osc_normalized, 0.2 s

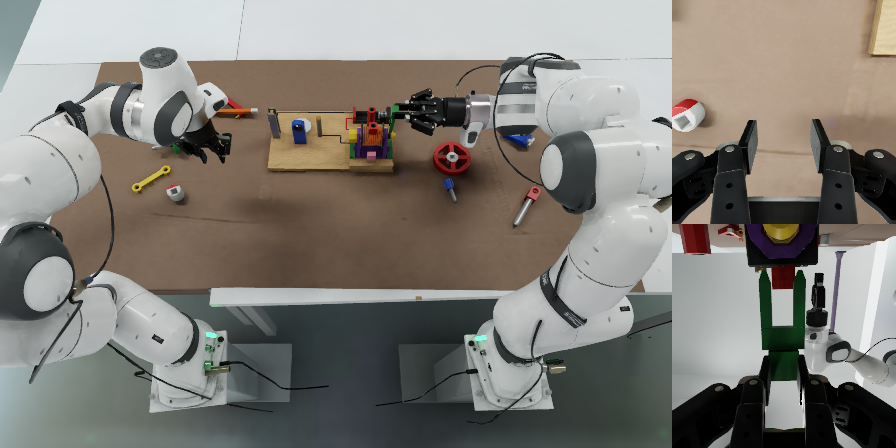R 531 -141 200, 3 100 1, -100 3 0, 24. L 431 342 141, 1 -1 -100, -1 -100 1, 45. Camera -179 1 1049, 42 2 -91, 0 -100 -2

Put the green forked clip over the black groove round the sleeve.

[-0.002, 0.001, -0.042, 0.000, 0.000, 0.000, 1.00, 0.000, 0.000, 0.000, 0.000, 0.000, 0.000, -0.01]
